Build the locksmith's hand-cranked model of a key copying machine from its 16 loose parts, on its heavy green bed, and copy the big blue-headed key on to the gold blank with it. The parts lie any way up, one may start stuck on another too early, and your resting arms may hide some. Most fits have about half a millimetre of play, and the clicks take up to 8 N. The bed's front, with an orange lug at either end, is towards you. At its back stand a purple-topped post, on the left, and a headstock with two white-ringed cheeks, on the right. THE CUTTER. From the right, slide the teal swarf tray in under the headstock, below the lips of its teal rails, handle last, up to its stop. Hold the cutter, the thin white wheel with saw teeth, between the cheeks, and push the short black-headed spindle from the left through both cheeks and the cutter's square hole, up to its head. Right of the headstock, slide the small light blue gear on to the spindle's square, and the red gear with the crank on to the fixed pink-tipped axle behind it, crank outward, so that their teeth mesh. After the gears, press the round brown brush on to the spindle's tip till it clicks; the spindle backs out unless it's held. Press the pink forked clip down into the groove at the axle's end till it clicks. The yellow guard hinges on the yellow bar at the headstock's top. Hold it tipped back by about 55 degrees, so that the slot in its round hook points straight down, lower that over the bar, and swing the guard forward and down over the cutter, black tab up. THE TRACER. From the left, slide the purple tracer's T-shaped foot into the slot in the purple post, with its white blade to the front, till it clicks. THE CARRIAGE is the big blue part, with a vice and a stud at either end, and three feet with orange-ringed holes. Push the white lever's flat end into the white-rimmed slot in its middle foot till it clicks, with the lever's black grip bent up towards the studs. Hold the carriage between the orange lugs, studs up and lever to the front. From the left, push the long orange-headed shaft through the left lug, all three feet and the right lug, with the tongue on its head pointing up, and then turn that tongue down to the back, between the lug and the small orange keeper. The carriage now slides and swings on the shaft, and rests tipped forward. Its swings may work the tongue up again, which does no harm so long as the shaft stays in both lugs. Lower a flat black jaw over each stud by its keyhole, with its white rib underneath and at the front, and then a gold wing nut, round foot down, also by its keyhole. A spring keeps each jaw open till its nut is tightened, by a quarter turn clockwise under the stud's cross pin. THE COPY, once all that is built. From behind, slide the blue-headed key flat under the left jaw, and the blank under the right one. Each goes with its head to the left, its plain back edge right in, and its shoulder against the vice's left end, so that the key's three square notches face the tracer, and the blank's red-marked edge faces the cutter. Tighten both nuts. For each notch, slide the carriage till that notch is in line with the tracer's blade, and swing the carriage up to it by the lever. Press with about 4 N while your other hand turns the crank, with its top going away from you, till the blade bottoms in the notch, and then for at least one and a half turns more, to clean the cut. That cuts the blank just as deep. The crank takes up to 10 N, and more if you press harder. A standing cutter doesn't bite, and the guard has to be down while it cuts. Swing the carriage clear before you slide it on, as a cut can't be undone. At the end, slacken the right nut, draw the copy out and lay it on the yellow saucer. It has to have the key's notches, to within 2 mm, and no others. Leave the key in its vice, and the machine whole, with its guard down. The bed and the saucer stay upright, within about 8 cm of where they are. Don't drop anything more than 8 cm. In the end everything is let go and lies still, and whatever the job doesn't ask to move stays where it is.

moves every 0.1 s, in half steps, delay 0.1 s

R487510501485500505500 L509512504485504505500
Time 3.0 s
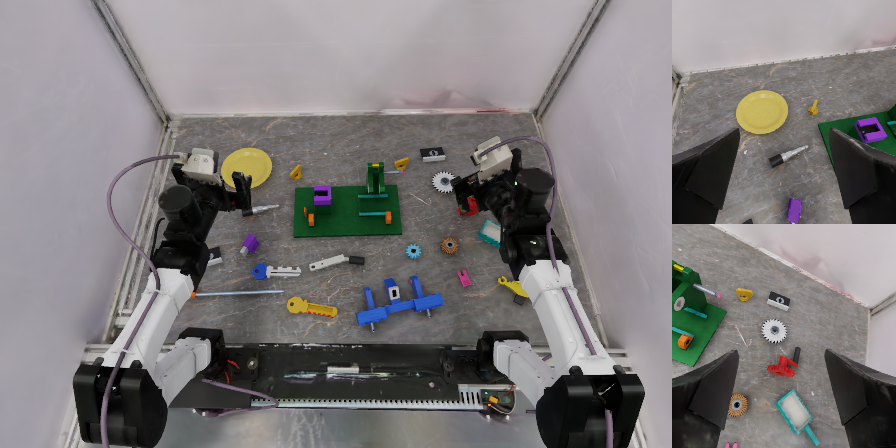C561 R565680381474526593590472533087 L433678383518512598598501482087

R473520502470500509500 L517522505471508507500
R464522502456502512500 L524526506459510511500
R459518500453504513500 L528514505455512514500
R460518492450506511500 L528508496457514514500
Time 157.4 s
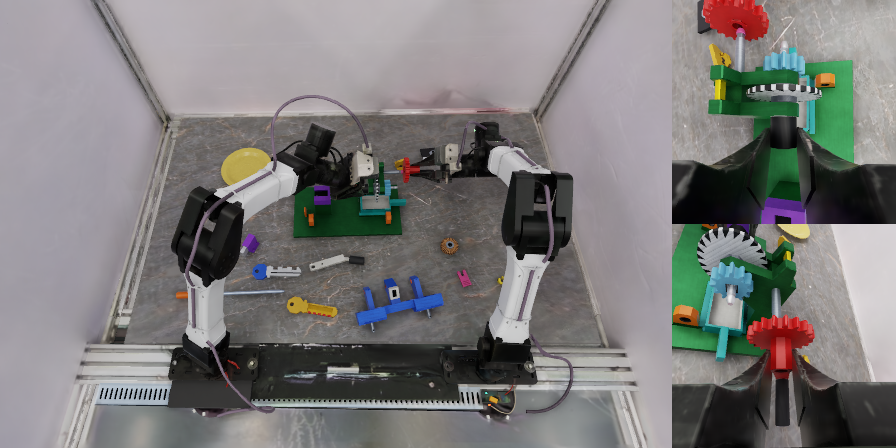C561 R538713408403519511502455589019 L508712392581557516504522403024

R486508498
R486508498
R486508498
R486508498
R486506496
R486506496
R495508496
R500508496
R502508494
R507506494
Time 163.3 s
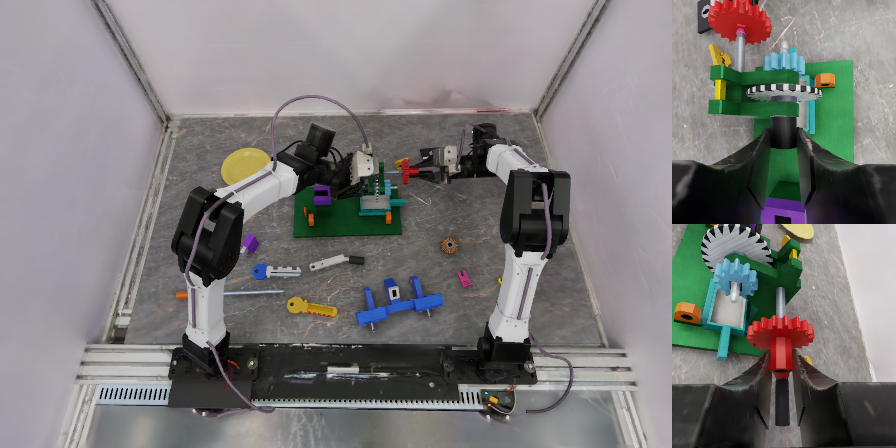C561 R537715407402520509499454589019 L508712392581557516504522403024

R489498500
R491500501
R493500501
R496502500
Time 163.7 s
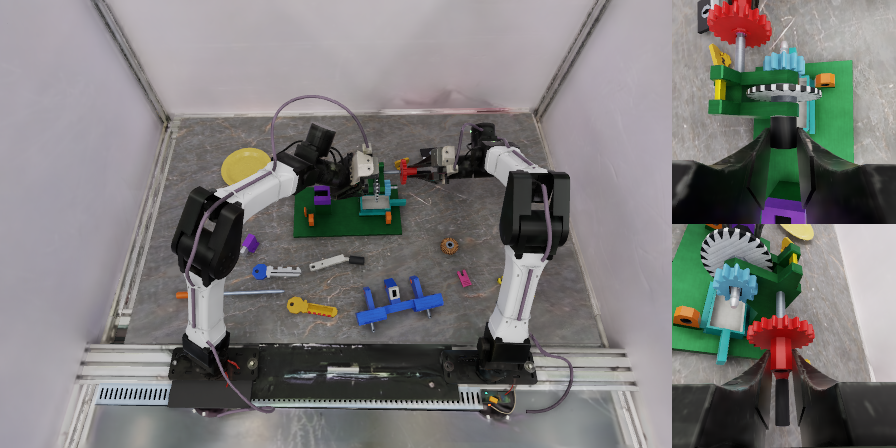C561 R536714407402520510499454589019 L508712392581557516504522403024

hold
hold
hold
hold
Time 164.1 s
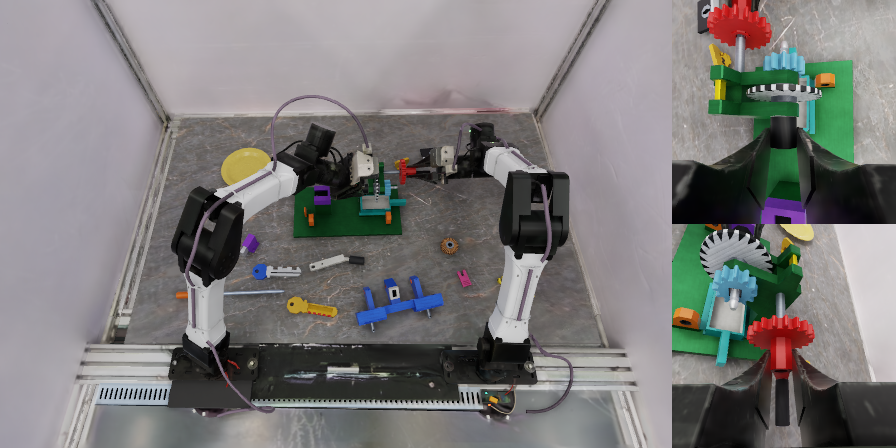C561 R535714407402520510499454589019 L508712392581557516504522403024

R495500502
R488500503
R481500503
R478500501
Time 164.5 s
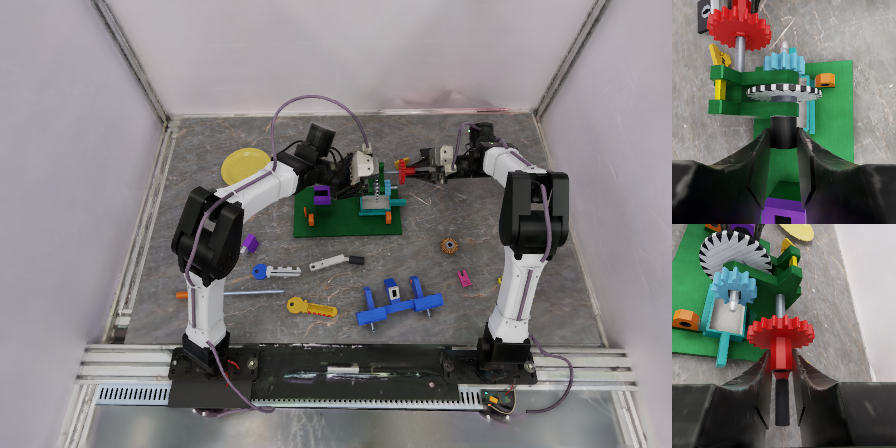C561 R535714407402520509499454589019 L508712392581557516504522403024

R477500503
R477500503
R477500503
R480500502
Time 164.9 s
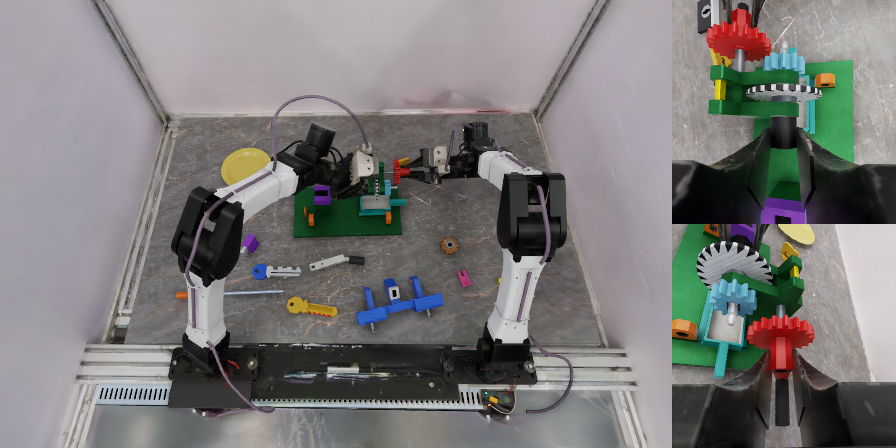C561 R531714407402520509499454589019 L508712392581557516504522403024

R484500502
R488500502
R490500502
R493500501
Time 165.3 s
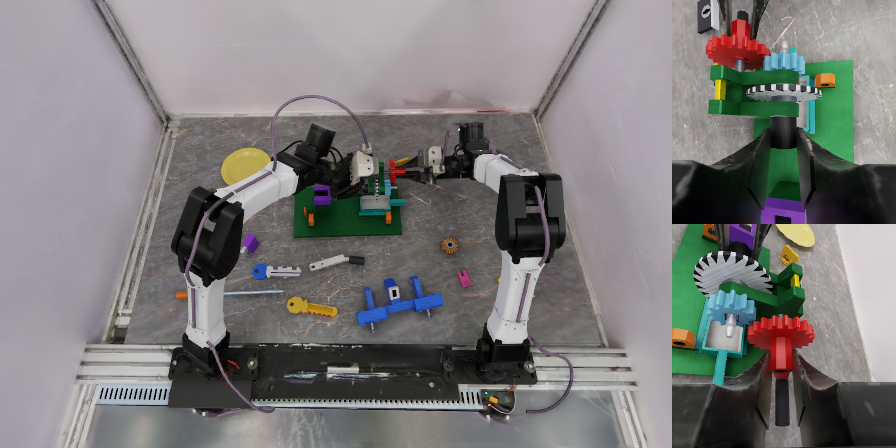C561 R529714407402520509499454589019 L508712392581557516504522403024

R493500501
R493500501
R493500501
R491500501
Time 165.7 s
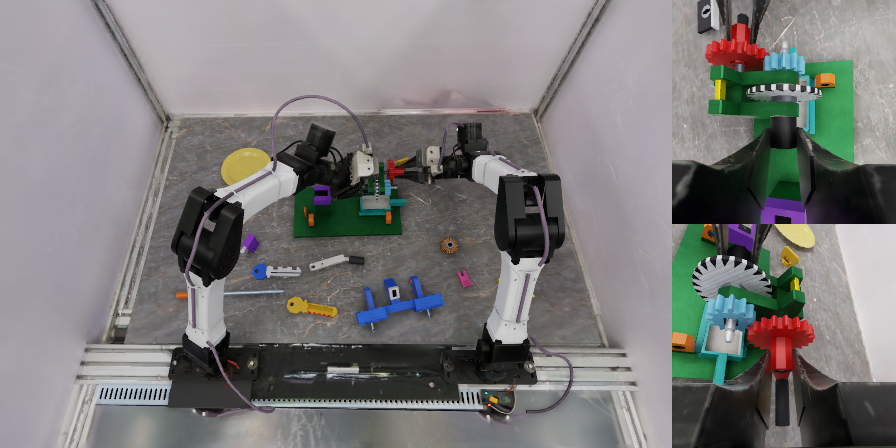C561 R528714407402520510499454589019 L508712392581557516504522403024

R491500501
R493502501
R496500500
hold
